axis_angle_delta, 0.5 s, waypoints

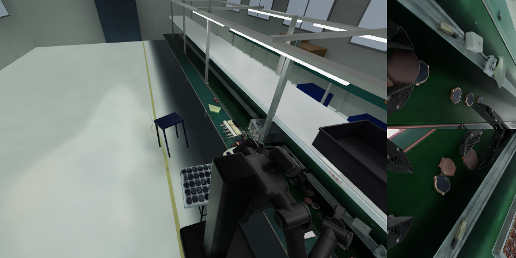R 501 -161 97, 50 50 -71, 71 -71 0, 70. L 556 34 76, 29 -79 -54, -93 -35 2, 56. Camera -527 -484 1350, 20 75 -63, 97 -25 0

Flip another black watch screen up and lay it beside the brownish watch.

right position: -3.9 4.6 5.1; rotation: 0.86 -0.38 0.34 33.7; gripper: 7.0
left position: -3.4 -0.6 3.3; rotation: -0.67 0.65 0.36 33.0; gripper: 1.5
